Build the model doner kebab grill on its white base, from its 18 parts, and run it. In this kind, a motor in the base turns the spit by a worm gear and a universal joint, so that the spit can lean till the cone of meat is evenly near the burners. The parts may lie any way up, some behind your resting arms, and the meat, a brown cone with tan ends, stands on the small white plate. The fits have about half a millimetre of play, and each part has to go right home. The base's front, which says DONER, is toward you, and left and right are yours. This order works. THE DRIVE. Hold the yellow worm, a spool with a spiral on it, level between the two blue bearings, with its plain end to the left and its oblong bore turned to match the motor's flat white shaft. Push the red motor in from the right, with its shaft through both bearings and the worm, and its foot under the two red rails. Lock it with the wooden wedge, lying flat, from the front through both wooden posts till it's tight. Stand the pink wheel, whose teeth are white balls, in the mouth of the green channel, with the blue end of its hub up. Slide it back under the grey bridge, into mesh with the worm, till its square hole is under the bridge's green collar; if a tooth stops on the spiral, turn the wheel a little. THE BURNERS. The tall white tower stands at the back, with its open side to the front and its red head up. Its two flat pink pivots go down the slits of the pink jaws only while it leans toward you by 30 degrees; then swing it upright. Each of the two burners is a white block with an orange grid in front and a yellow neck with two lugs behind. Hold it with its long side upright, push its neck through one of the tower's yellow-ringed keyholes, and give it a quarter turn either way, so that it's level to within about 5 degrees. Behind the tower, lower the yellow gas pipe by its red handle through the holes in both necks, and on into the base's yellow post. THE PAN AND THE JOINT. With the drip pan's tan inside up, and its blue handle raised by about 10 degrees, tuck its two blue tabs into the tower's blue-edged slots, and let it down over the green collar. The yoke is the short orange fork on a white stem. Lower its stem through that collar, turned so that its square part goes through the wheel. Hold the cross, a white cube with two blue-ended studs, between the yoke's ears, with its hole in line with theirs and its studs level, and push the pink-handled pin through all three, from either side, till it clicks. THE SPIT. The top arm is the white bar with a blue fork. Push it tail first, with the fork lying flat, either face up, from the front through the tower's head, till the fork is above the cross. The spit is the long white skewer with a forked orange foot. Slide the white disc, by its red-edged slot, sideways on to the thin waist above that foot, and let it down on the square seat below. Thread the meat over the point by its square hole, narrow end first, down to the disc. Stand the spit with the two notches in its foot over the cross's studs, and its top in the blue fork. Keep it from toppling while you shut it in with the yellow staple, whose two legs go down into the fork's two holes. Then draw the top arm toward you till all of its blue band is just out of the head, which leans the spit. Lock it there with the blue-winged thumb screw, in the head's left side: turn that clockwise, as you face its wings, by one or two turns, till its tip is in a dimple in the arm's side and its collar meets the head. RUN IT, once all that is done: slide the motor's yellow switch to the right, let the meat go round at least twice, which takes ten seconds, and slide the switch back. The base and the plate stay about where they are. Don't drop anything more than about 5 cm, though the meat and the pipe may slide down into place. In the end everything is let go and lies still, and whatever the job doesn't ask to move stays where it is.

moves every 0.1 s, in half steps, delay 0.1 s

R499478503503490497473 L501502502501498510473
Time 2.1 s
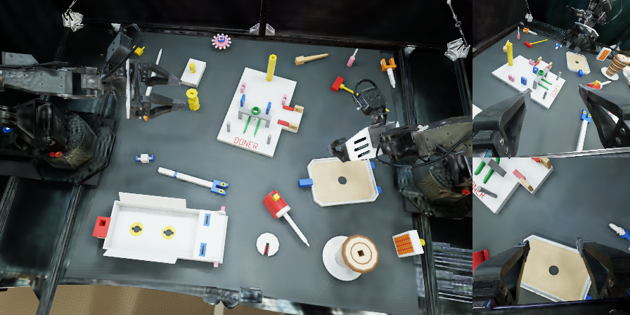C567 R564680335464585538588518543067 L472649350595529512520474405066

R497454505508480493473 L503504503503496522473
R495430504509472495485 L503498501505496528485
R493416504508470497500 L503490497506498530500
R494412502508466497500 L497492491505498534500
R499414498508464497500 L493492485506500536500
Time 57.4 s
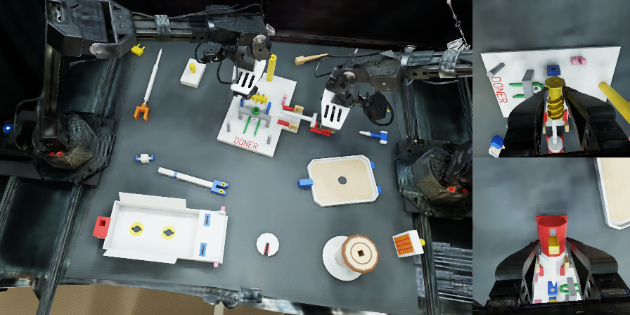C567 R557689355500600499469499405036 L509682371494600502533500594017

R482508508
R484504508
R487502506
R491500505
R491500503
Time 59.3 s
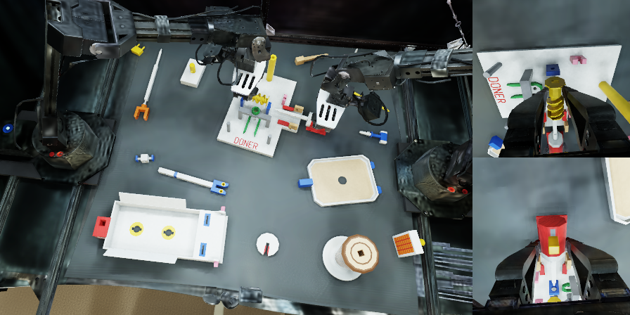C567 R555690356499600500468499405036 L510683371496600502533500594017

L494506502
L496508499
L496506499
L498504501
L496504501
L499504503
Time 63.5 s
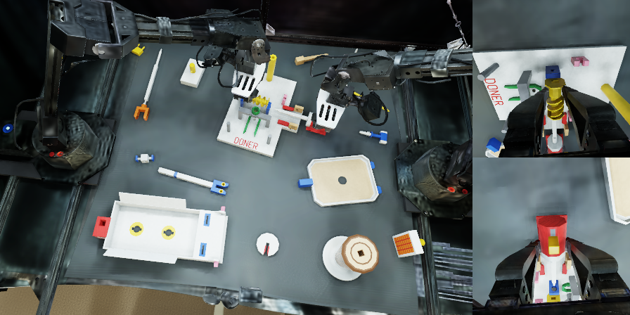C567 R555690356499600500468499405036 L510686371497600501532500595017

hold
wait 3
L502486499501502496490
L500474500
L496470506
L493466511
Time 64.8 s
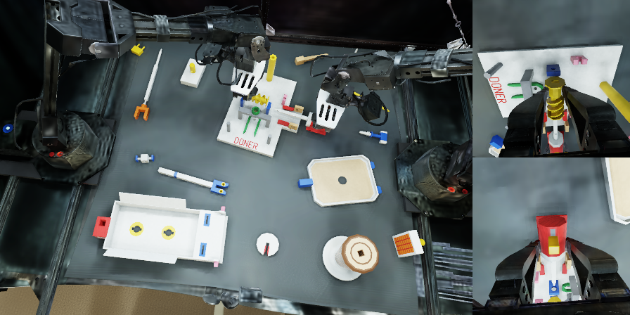C567 R555690356499600500468499405036 L509684371496600501533500594017

L494494502
L494492502
L494492502
L496496501
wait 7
L498504501
L500508500
L500512500
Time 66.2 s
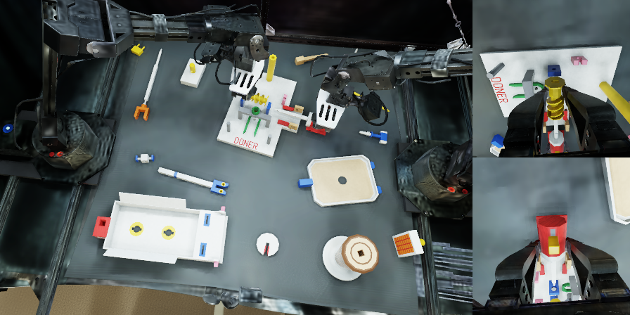C567 R555690356499600500468499405036 L509683371496600501533500594017

L500512500
L501510502
L501506502
L501506502
L501506502
L501506504
L501506502
L499506503
L499504503
L500506500
L498504501
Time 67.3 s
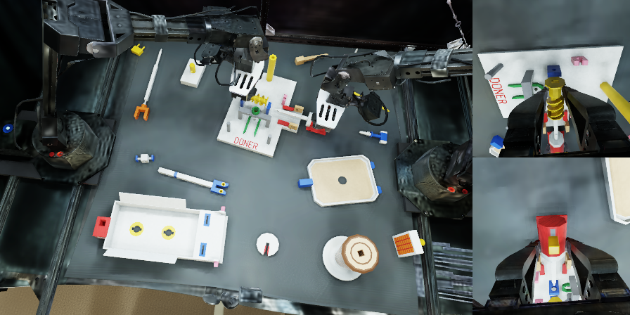C567 R555690356499600500468499405036 L509684371497600501533500594017

L498504501
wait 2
L502500499
L504500499
L506500500501500502490
L510498499
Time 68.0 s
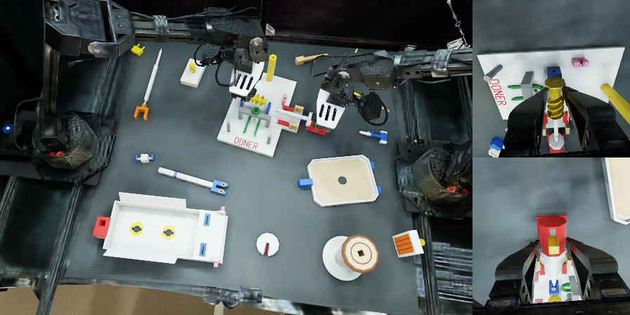C567 R555690356499600500468499405036 L509685371496600501533500594017

L508498497
L508500497
L508498497
L508498497
L508498497
L508498497
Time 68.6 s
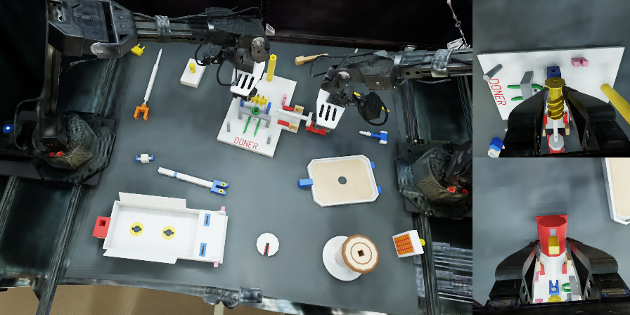C567 R555690356499600500468499405036 L509685371495600501533501594017

L506498498
L503498497
hold
L501500496
L503498497
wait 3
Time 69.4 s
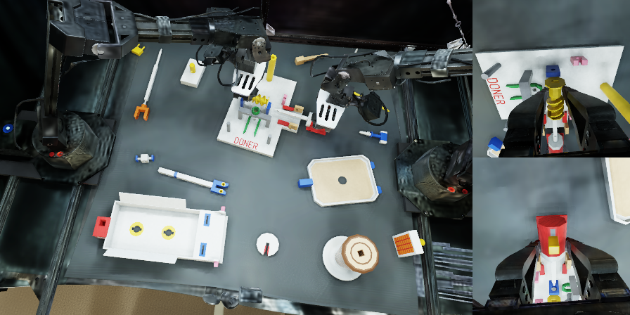C567 R555690356499600500468499405036 L510685371495600501533500594017

hold
L501496502
hold
L501500502499498496490
L501504502498498494490
L499506503498500494490
L496506499496500495490
L495504497497500492490
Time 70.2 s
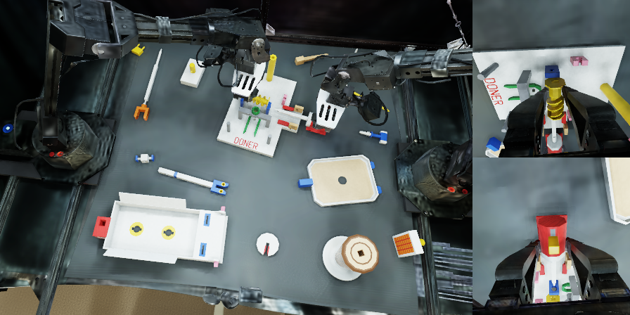C567 R555690356499600500468499405036 L510686372497600501532500595017

L496500495497500492490
L495502497
L495504497
L496504495
L495508497
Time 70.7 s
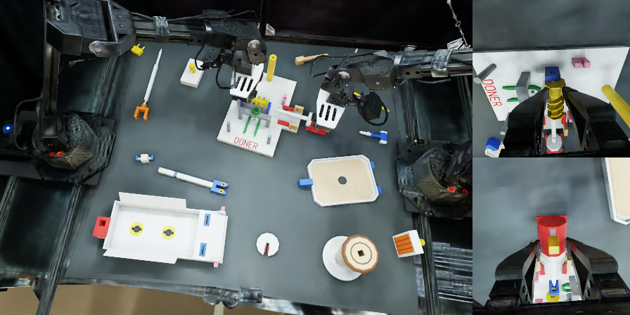C567 R555690356499600500468499405036 L510688372500600500532500595017

L495506497
L495510497
L495510497
L497512497
L494516496
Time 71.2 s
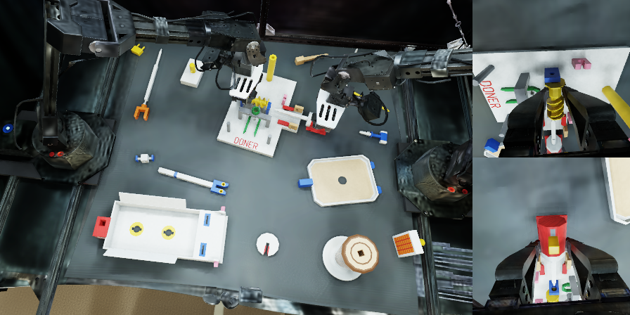C567 R555690356499600500468499405036 L510689372501600500532499595017

L495516497497502499490
L496514495
L494514494
L494510496
L494510496
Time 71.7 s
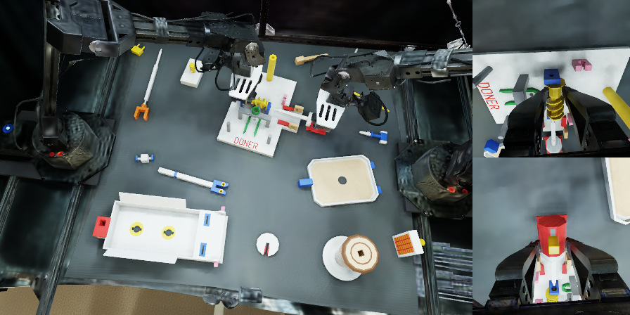C567 R555690356499600500468499405036 L510690372502600500532499595017

L494508496
L494508496
L494508496
L495504497
L496504499
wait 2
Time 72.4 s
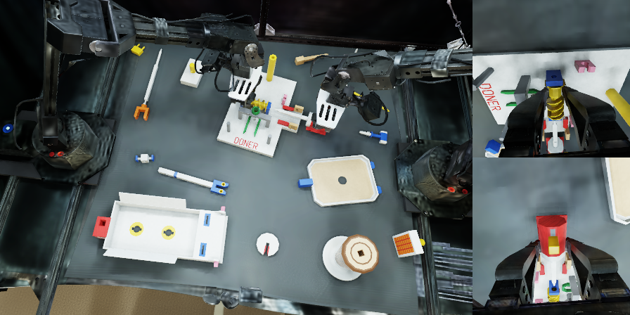C567 R555690356499600500468499405036 L510691371502600499533500595017

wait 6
R494500502
R491500503
R485498505
R485500505
R489500504
R492500501
R494500500
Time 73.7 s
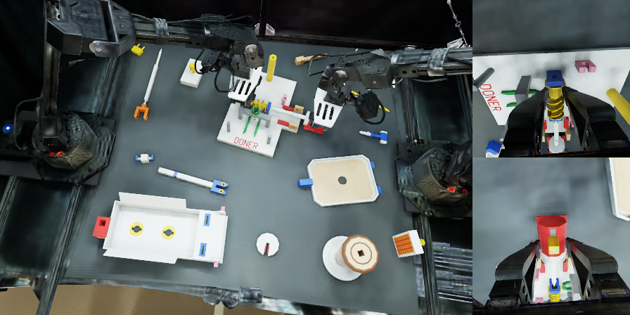C567 R553690357499600500468500405036 L510691371502600499533500594017

R496500499
R496500499
R496500499
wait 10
R498500501
R492500503
R491500503
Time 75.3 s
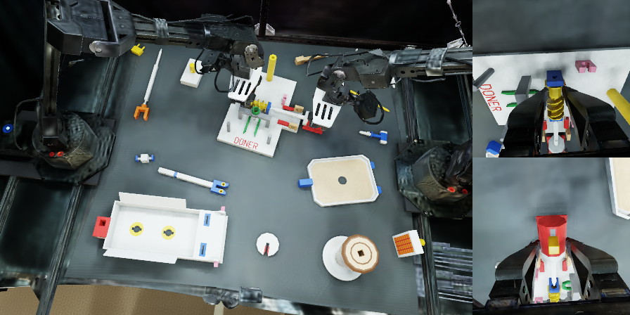C567 R552690357499600500468499405036 L510691371502600499533500594017

R489500504
R491498503
R489498504
R489498504
R488498502
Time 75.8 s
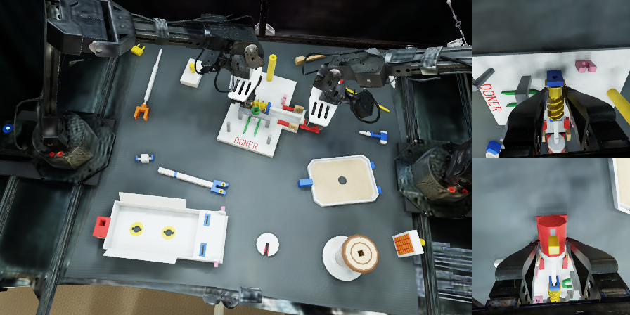C567 R550690357499600500468499405036 L510691371502600499533500594017

R490500501
R489498504
R491500503
R492500503
R491498503
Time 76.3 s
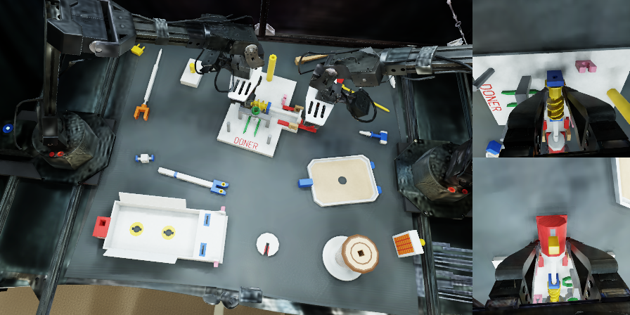C567 R548690358499600500468499405036 L510691371502600499533500594017

R492500503
R492500503
R491500503
R489500504
R486500503
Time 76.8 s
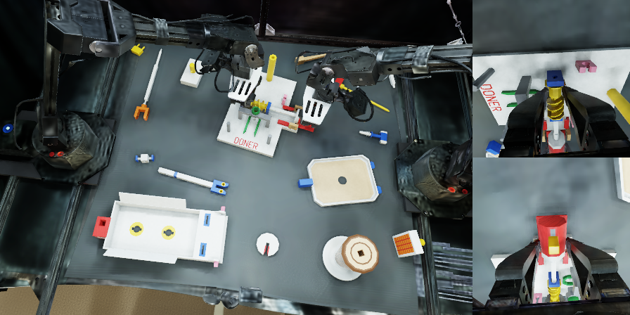C567 R547690359499600500468499405036 L509691371502600499533500594017

R490500501
R490500501
R488500502
R489502504
R489502504
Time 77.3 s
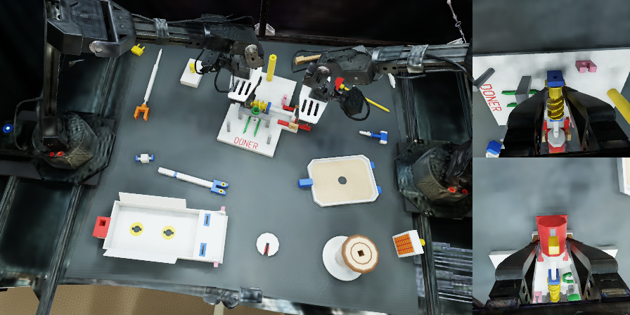C567 R545690359499600500468499405036 L509691371502600499533500594017

R500500500
R500500500
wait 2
R496500501
R494502502
R492502503
R490500501
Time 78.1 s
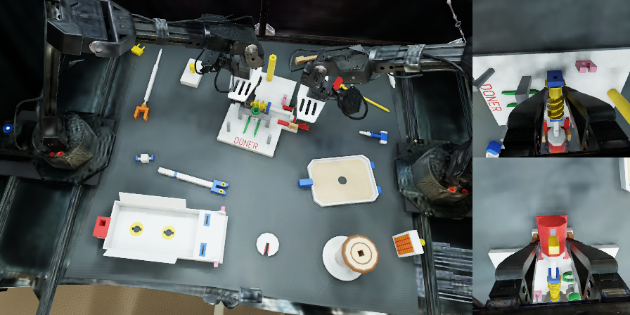C567 R544690360499600500468500405036 L509691371502600499533500594017

R500500500
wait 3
R506498500
R513496500
R513496500
R515494499
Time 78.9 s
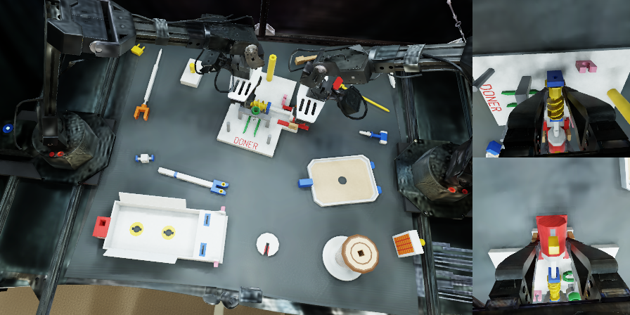C567 R544690360499600500469500405036 L509691371502600499533500594017

R518494498
R520494497
R520494497
R516498497
R511500496
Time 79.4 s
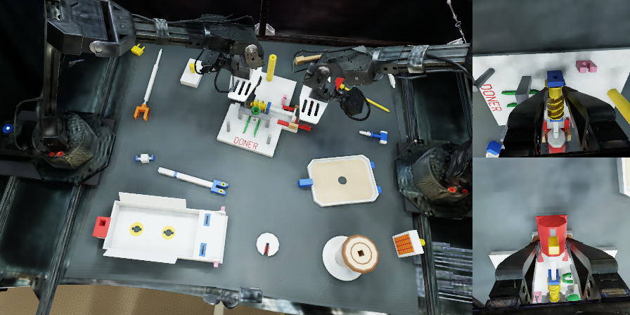C567 R545690359499600500469500405036 L509691371502600499533500594017

R511500496
R509500497
R512500498
R510500499
R510500499
R509500497
R509498497
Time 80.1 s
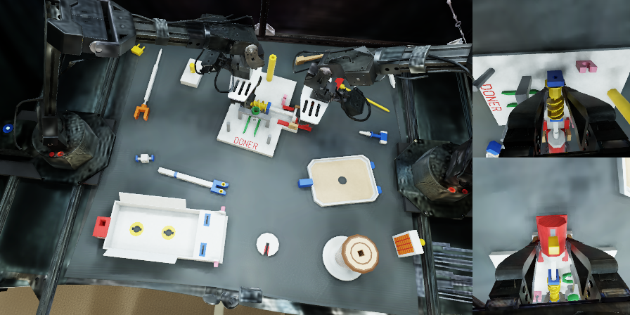C567 R545690359498600500469500405036 L509691371502600499533500594017

R506498498
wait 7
R496502501
R492504501
R490502501
R490502501
R493502504
R491502505
R492504503
R494504502
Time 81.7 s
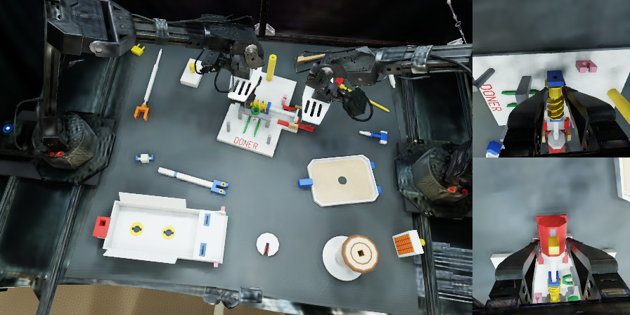C567 R546690359499600500468500405036 L509691371502600499533500594017

R494502500
R496504499
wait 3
R497502499
R497504499
R492502501
R488502502
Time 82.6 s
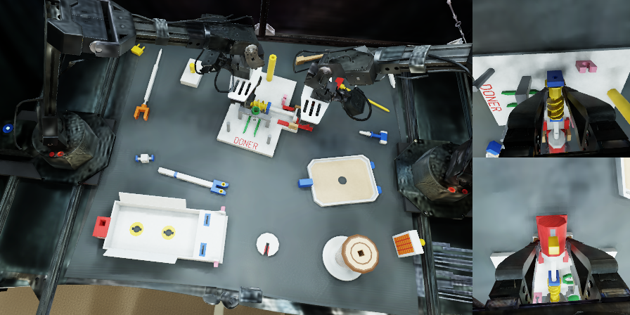C567 R546690359499600500468499405036 L509691371502600499533500594017

R488504502
R485504501
R485502501
R490504501
R490504501
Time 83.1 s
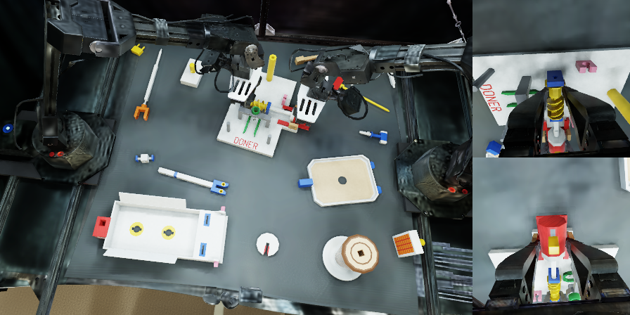C567 R544690360499600500468499405036 L509691371502600499533500594017

R490504501
R500500500
R500500500
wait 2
R496500501
R492500503503502501490
R492500503
R492500503
R494500502
R492500503
R494500502
R494500502
R494500500
R492500503
R494500502
R494500502
R494502502
R492500501
R494500502
R494500502
R492500503
R501496502
R507492502
R509492501
R513492500
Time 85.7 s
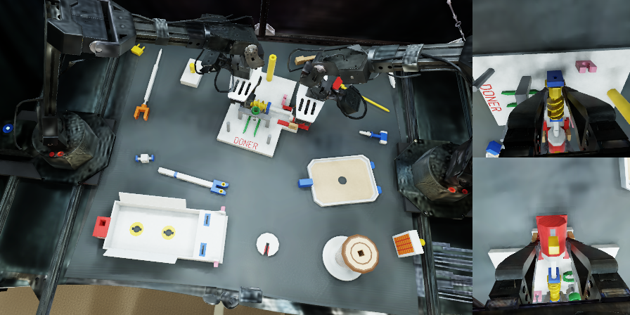C567 R543690360500600500468500405036 L509691371502600499533500594017

R515494499
R517494501
R518492498
R518492498
R519494500
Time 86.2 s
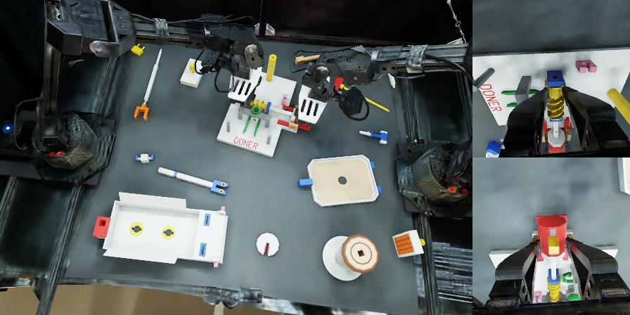C567 R545690359499600500468500405036 L509691371502600499533500594017

R513496500
R509500497499500498490
R508500499
R506498500
R508500499
R508500499
R508500499
R508500497
R508500499
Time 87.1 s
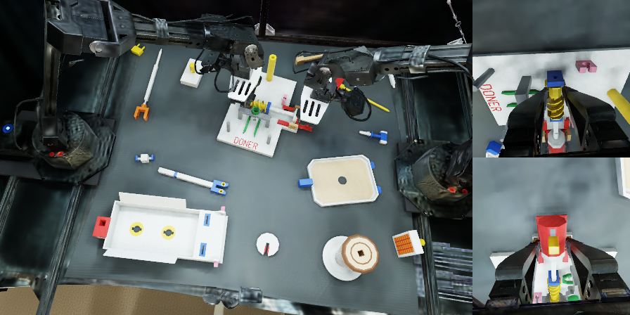C567 R546690359499600500468500405036 L509691371502600499533500594017

R504498501
hold
hold
hold
hold
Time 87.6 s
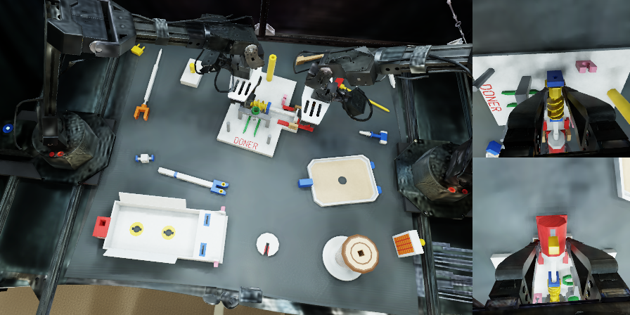C567 R547690359500600500468500405036 L509691371502600499533500594017

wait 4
R494498502
R490498501501502502490
R489500499
R489498499
R490500501
R490500501
R489500499
R489500499
R492500501
R492500501
R494498500
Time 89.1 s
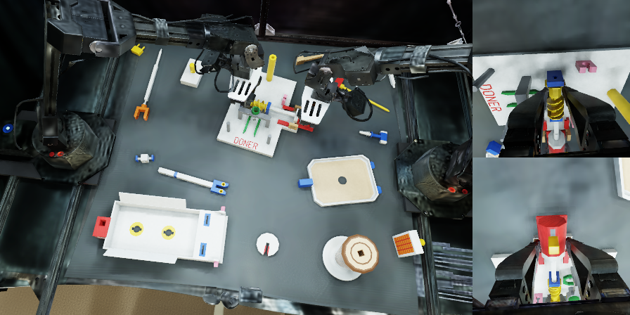C567 R546690359500600500468500405036 L509691371502600499533500594017

R496498499
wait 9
R500502500
R497500503
R492500503
R492502503
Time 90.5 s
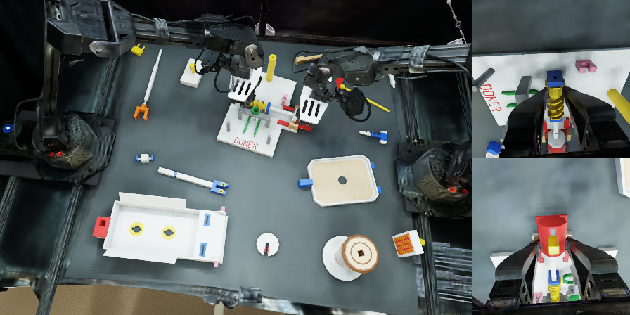C567 R545690359499600500467500405036 L509691371502600499533500594017

R489500504
R489500504
R489500504
R491500503
R500500500
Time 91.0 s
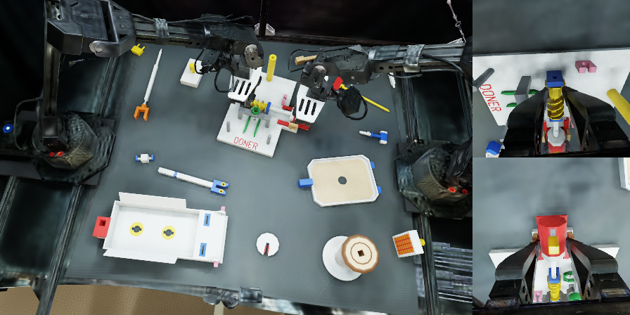C567 R544690360500600500468500405036 L509691371502600499533500594017

R500500500
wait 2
R506496500
R513494500
R515494501
R518494498
R520492497
R522494497
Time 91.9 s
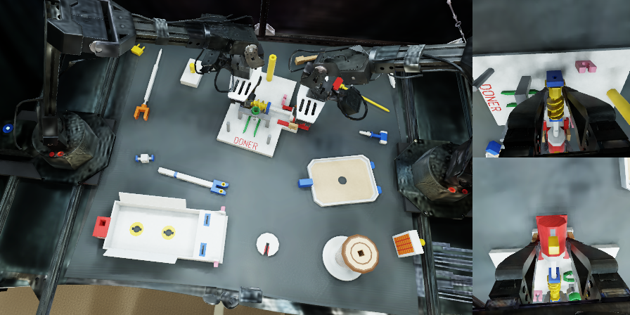C567 R544690360499600500468500405036 L509691371502600499533500594017

R520494497
R516498497
R511502494
R509500495
R509500497
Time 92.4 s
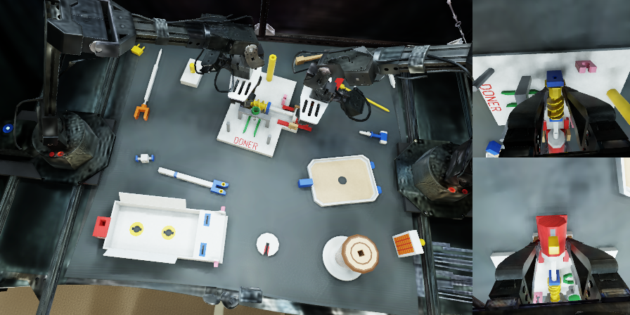C567 R546690359499600500467500405036 L509691371502600499533500594017

R509500497
R511500496
R509500497
R509500497
R509500495
R508498497
R504500499
hold
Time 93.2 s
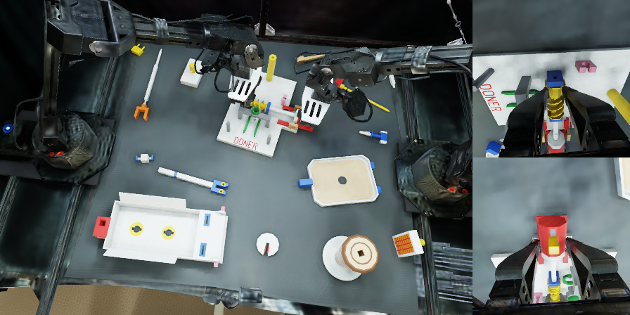C567 R546690358499600500467500405036 L509691371502600499533500594017

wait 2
R497502503
R493504504
R493504504
R492504503
R492504503
R492502503
R492504503
R492504503
R494502502
R496504501
hold
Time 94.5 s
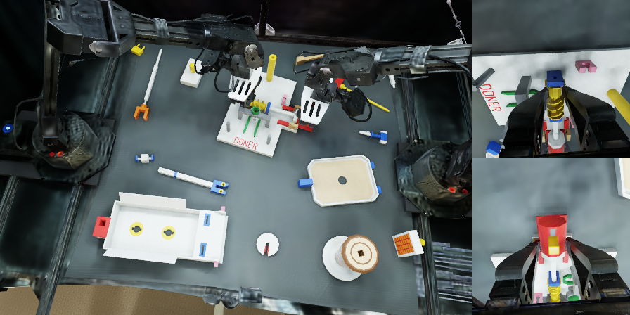C567 R546690359499600500467500405036 L509691371502600499533500594017

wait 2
R499504498
R498502501
R498500501
R494502502
R491502503
R489500504
R487498504
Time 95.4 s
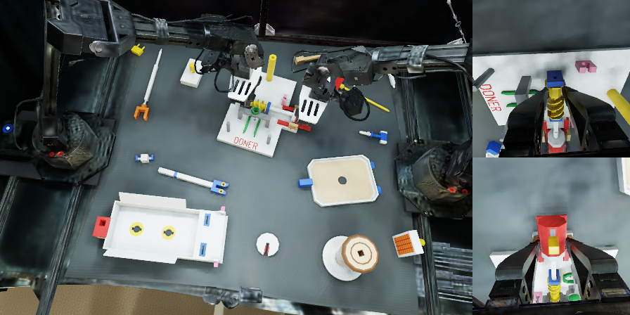C567 R545690359499600500468500405036 L509691371502600499533500594017

R489500504
R490500501
R492502503
R490502501
R490500501
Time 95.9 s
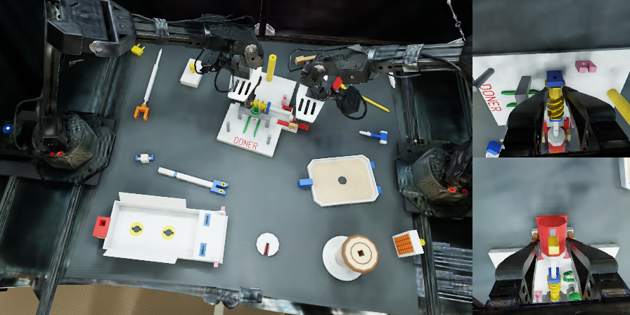C567 R543690360500600500468500405036 L509691371502600499533500594017

R500500500500500500490
hold
R500498500
hold
R497500499
R494500500
R494500500
R496500499
hold
R496500499
R496498501
R496500501
R496500499
R496500501
R496500499
R496500499
R496500499
R496500499
R503496501
R511494501501500502490
R511494501
R515494499
R516494499
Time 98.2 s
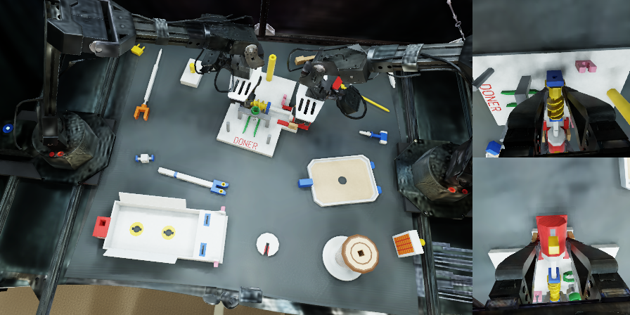C567 R543690360500600499468499405036 L509691371502600499533500594017

R520494496
R520492497
R520492497
R521492499
R513496496
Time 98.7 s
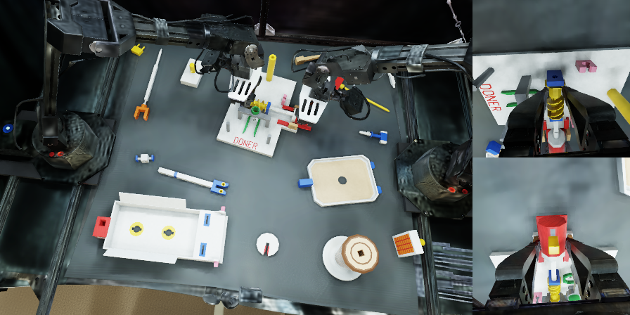C567 R545690359499600499468499405036 L509691371502600499533500594017

R509500495499500498490
R509500495
R507498496
R507500496
R509500495
R507498496
R507498496
R508498497
R505498496
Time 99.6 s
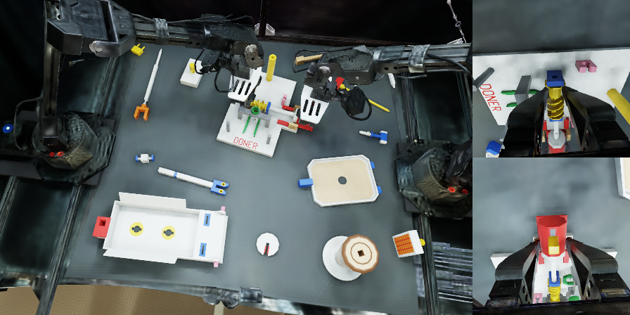C567 R546690359500600499468499405036 L509691371502600499533500594017

R503498497
hold
hold
hold
hold
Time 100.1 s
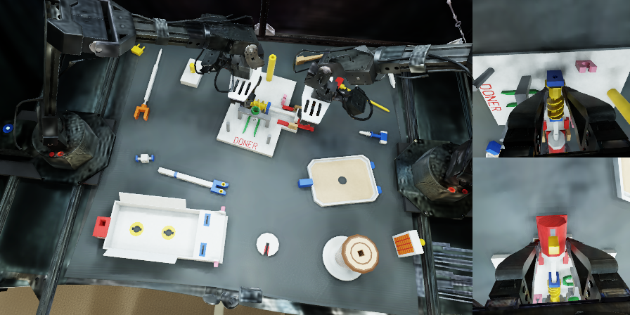C567 R547690359500600499468499405036 L509691371502600499533500594017

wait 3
R494502502501502502490
R492504503503502503490
R491502503
R492502503
R496502501
R496502501
R496500501
hold
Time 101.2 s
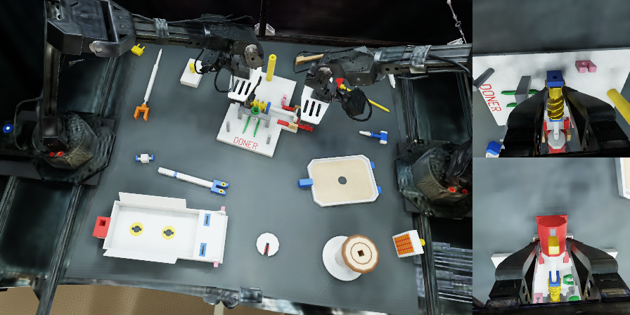C567 R546690359499600500468500405036 L509691371502600499533500594017

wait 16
R498502501
R494502500
R490500501
R500500500
R500500500
hold
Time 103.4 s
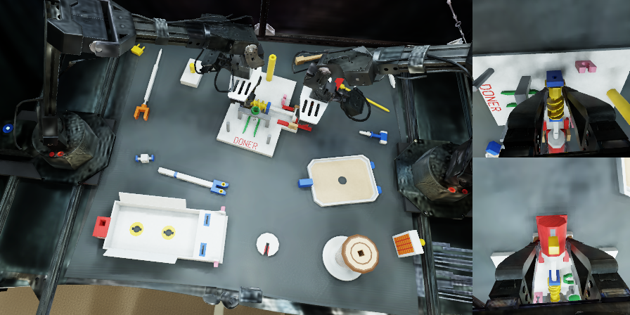C567 R545690359499600500467500405036 L509691371502600499533500594017

hold
R496502499
R492502501
R492502501
R491502499
R493500498
R496502499
R496502499
R496502499
R496502499
R496500499
R495502497
R496502499
R494502500
R491502499
R494502500
R496502499
R494502500
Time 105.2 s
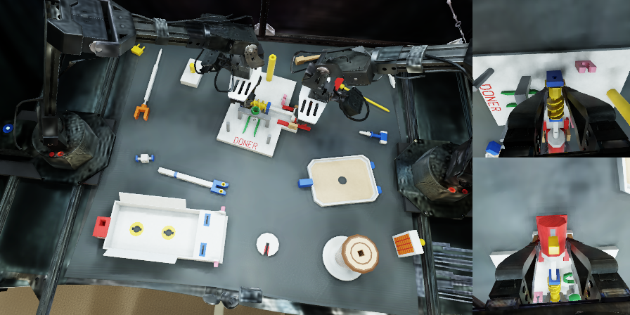C567 R545690359499600500467500406036 L509691371502600499533500594017

R496502499
R494500500
R495502497
R496500499
R496502499
R496502499
R496502499
R496502499
R492500501
R486500503
R484502503
R482502504
R486502503
R500500500
R500500500
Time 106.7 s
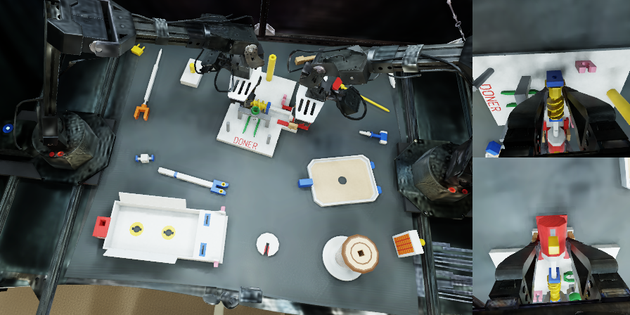C567 R543690360500600500468500405036 L509691371502600499533500594017

R502498499
hold
R504496499
R503494497
R503494497
R503494495
R505492496
R504492494
R504490492
R506492494
R504492494
R504492494
R504492494
R503492495
R499492498
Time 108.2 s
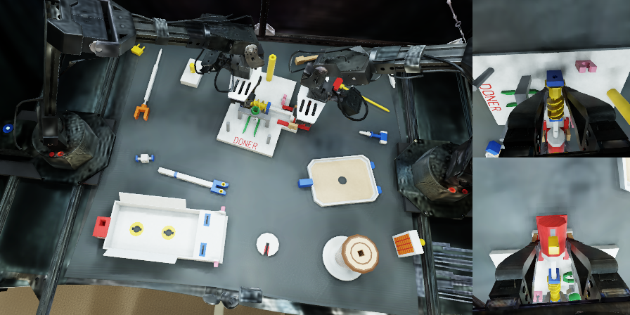C567 R544690359500600500467500406036 L509691371502600499533500594017

R497494499
R496494499
R496496499
R497496499
hold
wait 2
